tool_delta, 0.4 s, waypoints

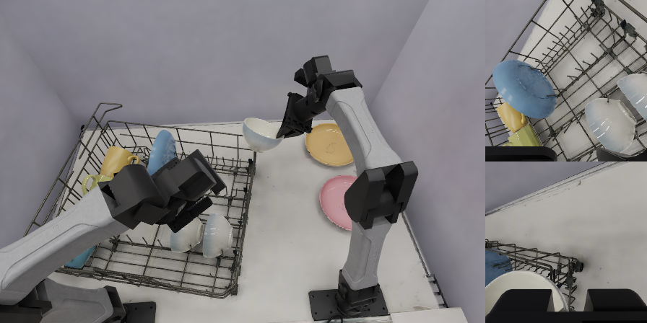R 105 622 521, -46 83 31, 86 50 -6, 5. L -177 589 298, -4 79 61, 60 51 -62, 74. Camera 844, 0 82 57, 100 0 0

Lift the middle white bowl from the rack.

R583647497459544522495 L478547526482487441500
